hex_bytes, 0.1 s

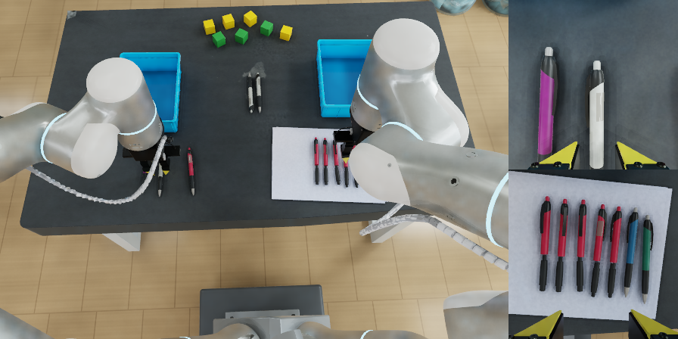R 252 824 374, 0 100 0, 100 0 4, 44. L -236 939 387, 1 100 1, 100 -1 4, 22. Camera 967, 1 92 38, 100 -1 0

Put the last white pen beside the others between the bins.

8008008008008008007927F97FD81B800800800BB6
